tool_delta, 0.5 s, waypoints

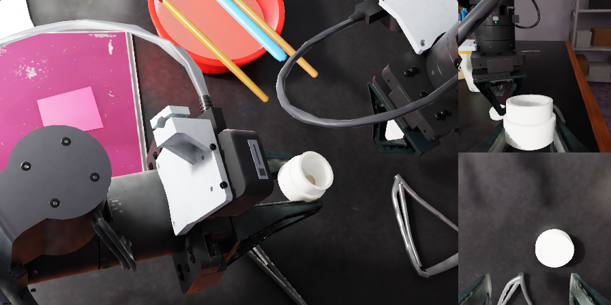R 286 660 355, -6 100 3, 82 4 57, 58. L 168 594 260, 96 2 29, 29 1 -96, 31. Camera 713, 18 89 42, 98 -20 0

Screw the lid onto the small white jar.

R509522495496494501501 L495508520499501498488
